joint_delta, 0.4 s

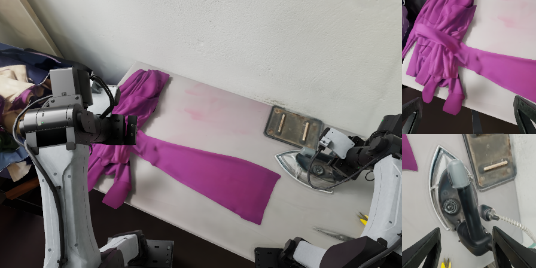R joints -30 79 73 -64 -11 -83, 278 -351 196, 39 1 -92, 76 -57 32, 57. L joints 13 76 98 -85 6 11, 269 274 317, 47 -1 -88, 1 -100 1, 98. Camera -14 50 843, 47 1 -88, 5 -100 2

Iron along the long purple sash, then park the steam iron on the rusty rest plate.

R483518479538483385499
